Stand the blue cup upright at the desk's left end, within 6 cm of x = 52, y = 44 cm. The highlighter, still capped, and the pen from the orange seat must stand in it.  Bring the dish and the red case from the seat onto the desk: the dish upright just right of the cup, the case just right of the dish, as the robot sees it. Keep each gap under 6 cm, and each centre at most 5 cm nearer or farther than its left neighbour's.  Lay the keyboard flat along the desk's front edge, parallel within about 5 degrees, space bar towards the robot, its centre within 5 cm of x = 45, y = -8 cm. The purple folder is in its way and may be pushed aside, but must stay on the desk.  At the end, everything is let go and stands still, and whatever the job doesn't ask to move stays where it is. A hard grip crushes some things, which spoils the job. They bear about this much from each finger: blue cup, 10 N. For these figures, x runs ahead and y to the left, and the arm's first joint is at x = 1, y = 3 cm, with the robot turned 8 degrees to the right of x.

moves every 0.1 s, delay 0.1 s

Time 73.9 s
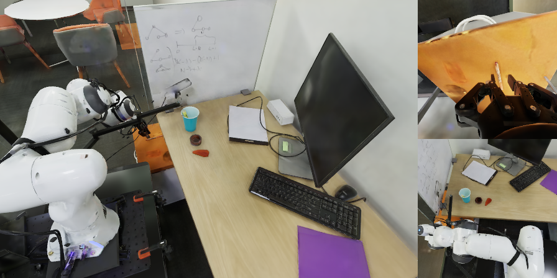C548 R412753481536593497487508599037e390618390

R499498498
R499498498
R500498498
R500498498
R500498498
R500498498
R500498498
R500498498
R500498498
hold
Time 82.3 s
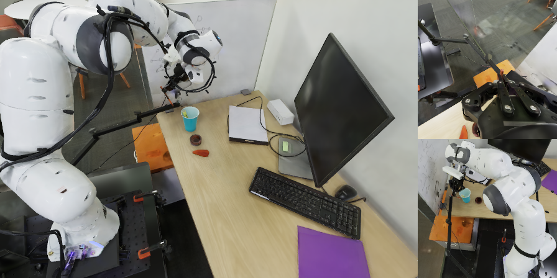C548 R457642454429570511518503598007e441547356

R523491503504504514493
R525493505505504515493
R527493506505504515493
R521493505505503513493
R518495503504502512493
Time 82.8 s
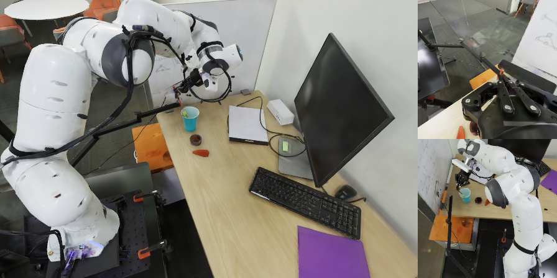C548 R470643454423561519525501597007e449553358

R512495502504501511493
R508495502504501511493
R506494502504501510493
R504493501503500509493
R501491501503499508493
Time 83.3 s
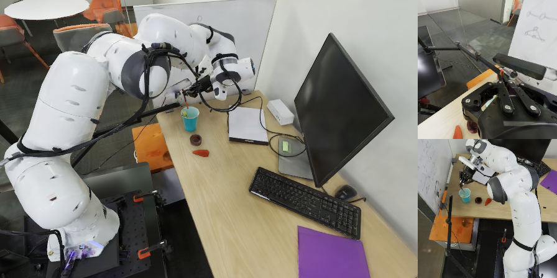C548 R478646455419553525530501595007e456561359

R499490501503499507493
R497489501503499506493
R497489501503499506493
R497489501503499507493
R495488500503499506493
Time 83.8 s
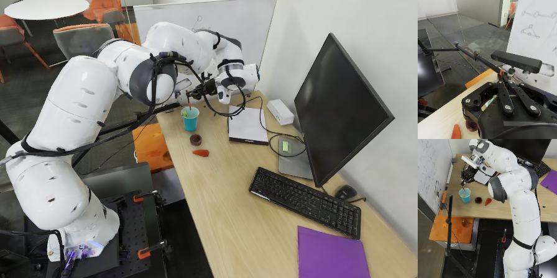C548 R482648455418550527532501595007e459564360

R492488500503499505493
R490487500502498505493
R488485501502498504493e501497496
R487485501502498504493
R488485500502498504493
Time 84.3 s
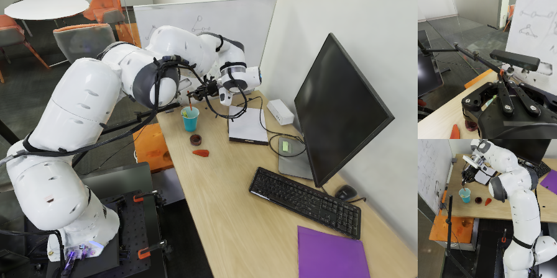C548 R482647455416547528532500595007e461566360

R490488498501498503493
R493491498
R495494498
R497495499
R499497498
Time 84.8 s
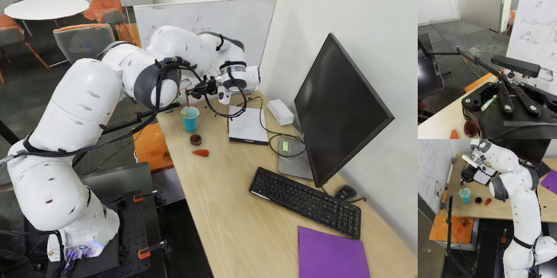C548 R480645455415545527530500595007e461566359

R499498498
R499500498
R499501498
R498501499
R498501499
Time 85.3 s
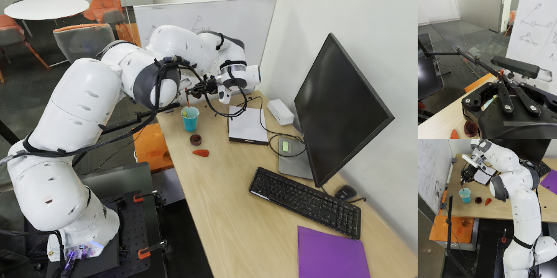C548 R480645455415545527530500595007e461565359

hold
hold
hold
hold
hold
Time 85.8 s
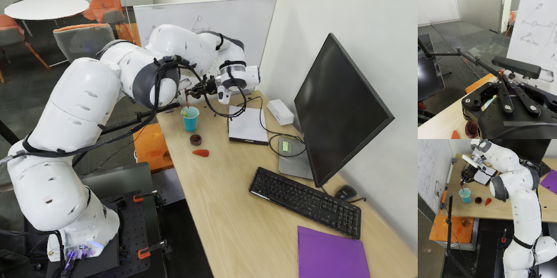C548 R479645454415545527530501595007e461565359

R501501501
R501501501
R499513497
R497524493
R498535492
R501542493
R504546495
R507549497
R507538499
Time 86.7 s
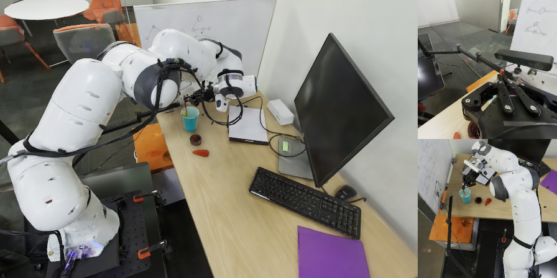C548 R478656451415544527532502595007e462567359

R507536500502498498493
R508533502502498498493
R509532503502498497493
R509526503502498497493
R510524504502498497493
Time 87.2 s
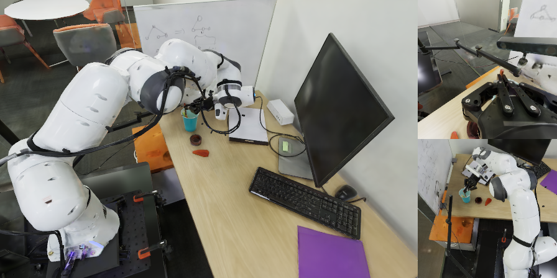C548 R478666450415544528532503595007e464571361

R510522504502498497493
R510522504502498497493
R510522503502498497493
R510522503502498498493
R510521503502497498493
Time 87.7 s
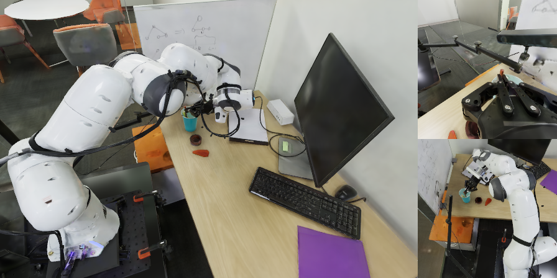C548 R478670450415544528533503595007e464574361

R510521503503497498493
R509519504503497497493
R509516503502497497493
R508513503502498497493
R508511503502498497493
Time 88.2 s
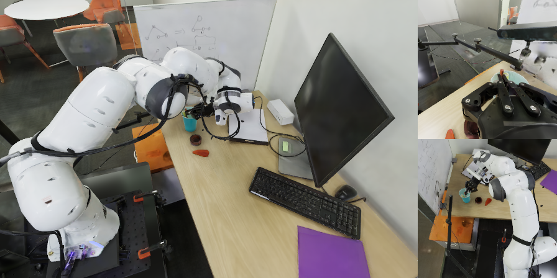C548 R479673450415544528532502595007e465576362

R508511503502498497493
R508510503502498497493
R507510502501498498493
R505508501
R502506500
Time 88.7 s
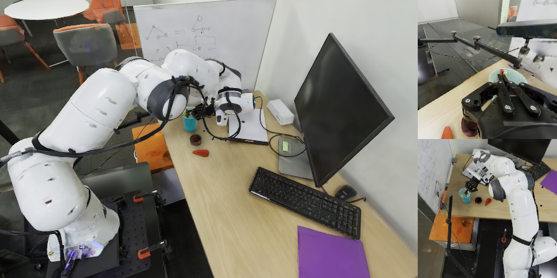C548 R481675451415545528532500595007e466578362

R500502500
hold
R498497499
R498497499
R498497498
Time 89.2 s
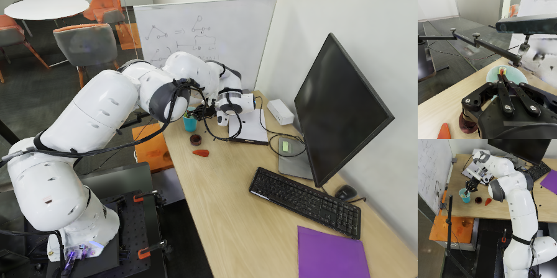C548 R481676452416546528531500595007e466579363

R498497497
R498497497
R498497498
R499498498
R499498499
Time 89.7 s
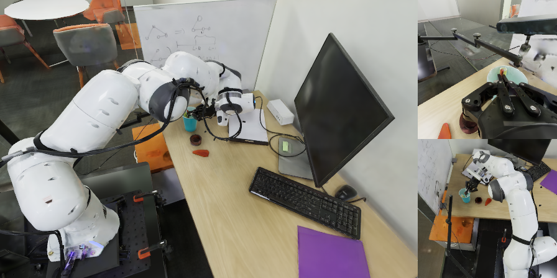C548 R481675451415546527530500595007e466579363

R499498499
hold
hold
hold
hold
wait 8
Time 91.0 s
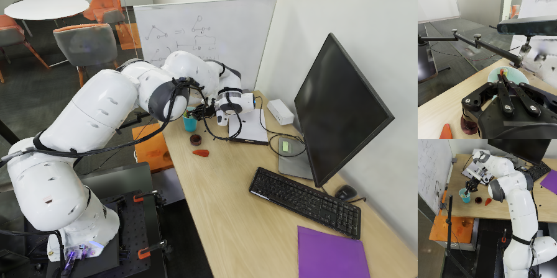C548 R480675451415545527530501595007e466578363

hold
hold
R501500501501500500519
R501501501501500500519
R501501501501500500519
R501501501501500500511
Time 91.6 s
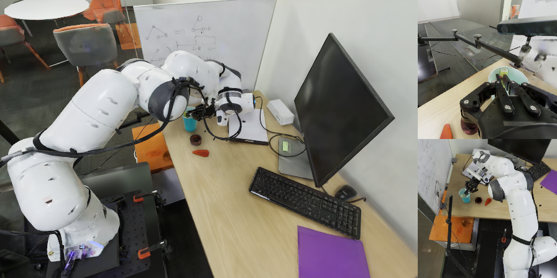C548 R480675451415545527530501595023e466578363

hold
hold
hold
hold
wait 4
R501494501
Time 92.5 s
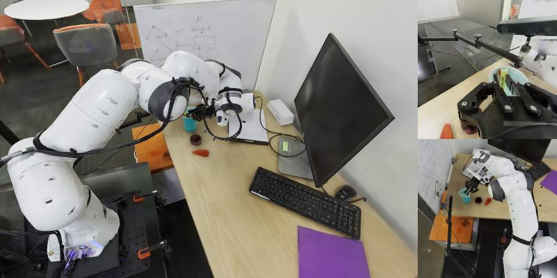C548 R481675451415545527530500595026e466578363

R503487501
R506474500
R510461498
R522464491497500495500
R532473484494501490500
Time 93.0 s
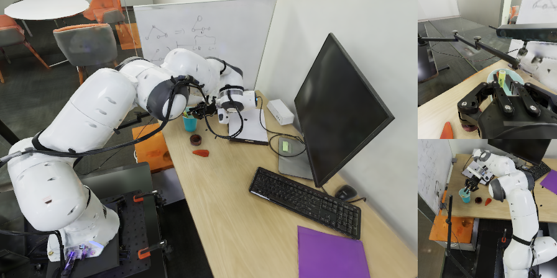C548 R483669451416546528531498595026e466576362

R533484481492501488500
R537493478490501486500
R539500478490502485500
R541504478489502483500
R543507479489503482500
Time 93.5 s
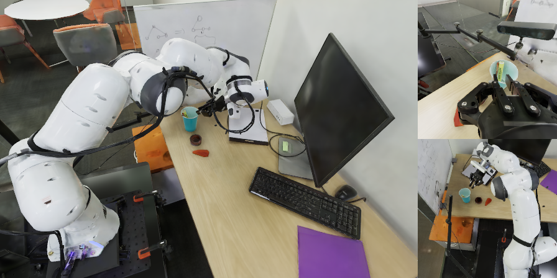C548 R497665443424560525531500595026e465570359

R544508480489503481500
R545508480489502481500
R545509480489502481478
R545509480489503481478
R545510480489503481480
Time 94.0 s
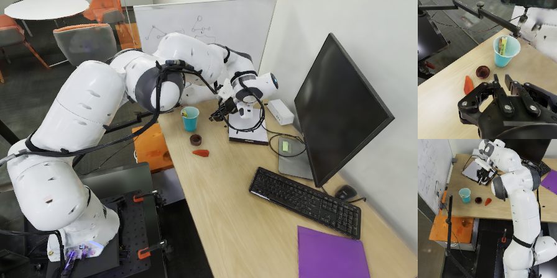C548 R515669433441579519534502594010e464568358

R533507486491502486489
R532507486491502486500
R535509485491502485500
R542511482490503483500
R532508487492502487500
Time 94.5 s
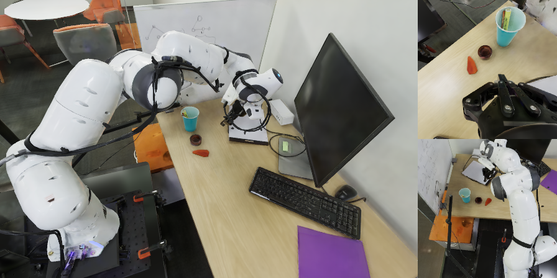C548 R528672426455588513536504593004e463568359

R533511486491502486496
R536514484491502485514
R542517482490503483500e499505505
R532514486492502486500e500505504
R532515485491502486492
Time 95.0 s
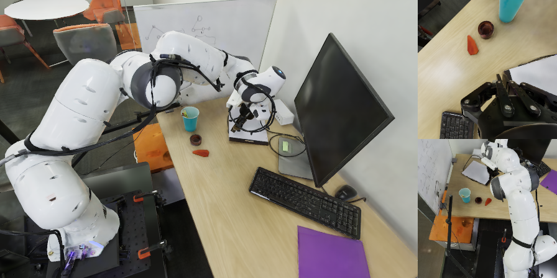C548 R539676420469595507538506592018e463568359

R535515483491503485486
R541517480490503483488
R543518479490502482500
R544518478489502481500
R542517480489502481500
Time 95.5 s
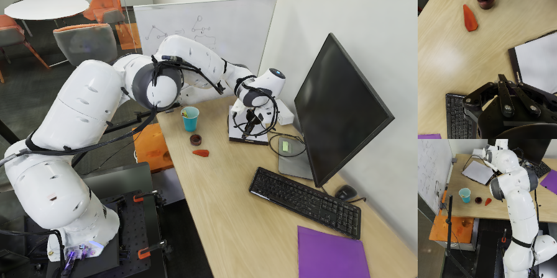C548 R555681411488599497541507591003e463571361

R542516480489502481500
R543515480489501480496
R541514481490501481514
R541513480490501481500
R542512479490501480500
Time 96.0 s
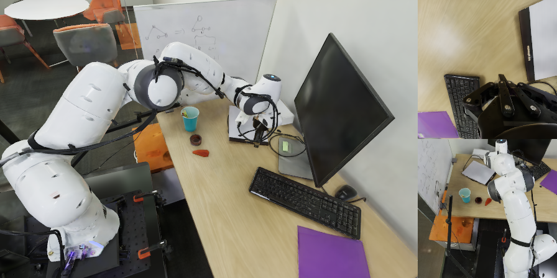C548 R568686403506599488544508590010e463575364

R540510480490500481493
R540510479490500480486
R541509479490499480488
R540507480491499480500
R541506480491499480500
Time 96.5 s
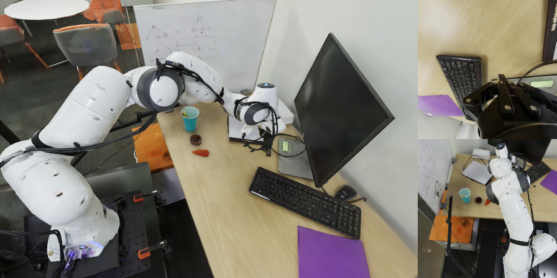C548 R582690393527594477546508589003e464581367

R542505479491499480500
R542504479491499480500e503527507
R543502480492498480496e504529506
R544501481492497480514
R546500480493497481500
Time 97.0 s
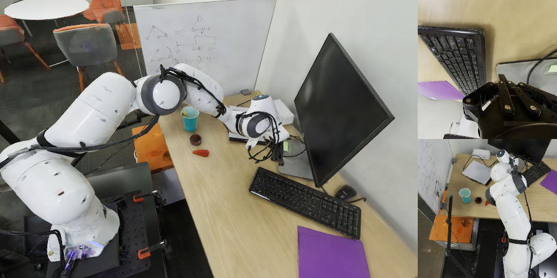C548 R597693380547582468547507588006e465590368

R536499489494497485500
R536498492495497485493
R535497495496496485486
R535496495496496485488
R532497496496496487500
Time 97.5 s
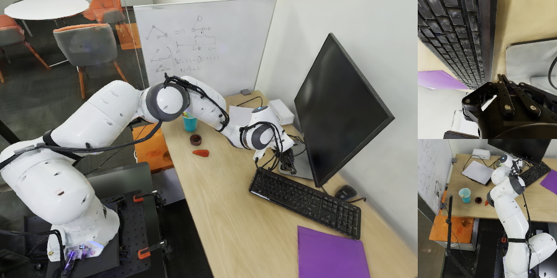C548 R607693372558574465548505588003e467597368

R528497500497496489500
R525497503498496490500
R522497506498496491500
R519497507499496492496
R517497508499496493514
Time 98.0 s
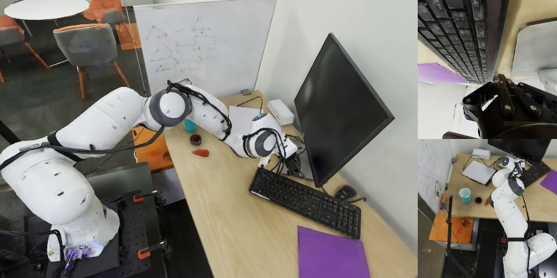C548 R614692367564567463547503588002e469603367

R516497509499496494500
R516497509499496494500
R516497509499496494493
R514498511499496495486
R511498512499496495488
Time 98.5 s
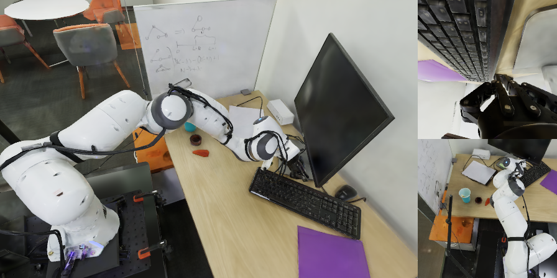C548 R617692364566565463547503588004e470605366

R509498514499497496500
R508498515500497496500
R507498516500497497500
R507498515500497497500
R506499512499497497496
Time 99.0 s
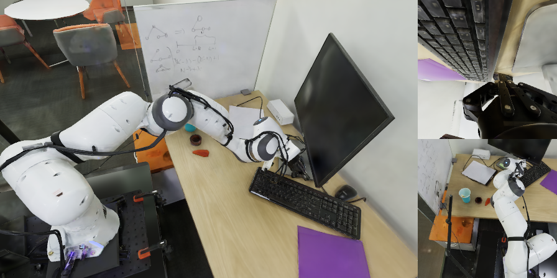C548 R618692366568564463546502589003e470606366

R504500508499498498514
R503500503
hold
R501499500500500500493
R500499499501500500486
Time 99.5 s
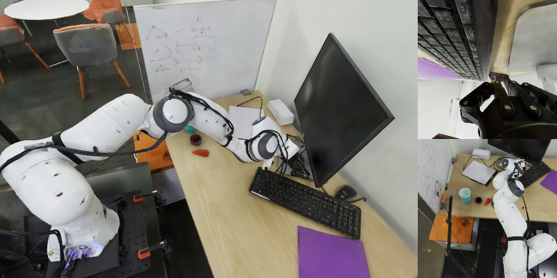C548 R619692368570562464545502589015e470608366

R499499499501500500488
hold
R498500499
R498500500
R497500500
R497500500
R497500500
R497500499
R497500499
R497500500
R498500500
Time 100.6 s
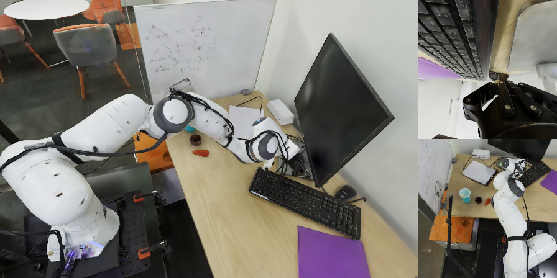C548 R619692368570562465544501590003e470608366

R498499501
R498499501
R498499501
hold
hold
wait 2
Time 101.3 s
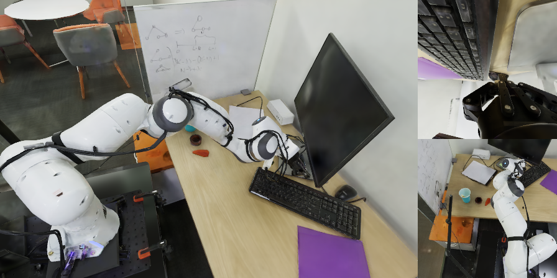C548 R619691368570562465544501590003e470608366

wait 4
R503508497
R506516495
R506521495
R507525496
R508524499
R509522502
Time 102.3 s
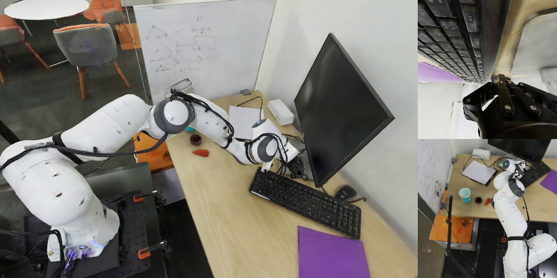C548 R618697366568564464545502589003e471609365

R509516503
R509511504
R506508500
R503506496
R501506493500499500496e504499496
